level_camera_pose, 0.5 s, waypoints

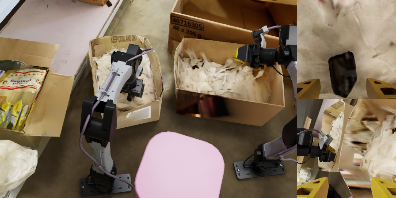R 325 817 677, -84 42 35, 52 80 31, 43. L -70 998 633, 2 99 11, 97 0 -24, 47. Camera 1145, 0 86 52, 100 0 0
R581704419416542535552580531043 L483749408502599511597500476047

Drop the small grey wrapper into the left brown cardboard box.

R581704419416542534552580531044 L482743408502599511597500476048
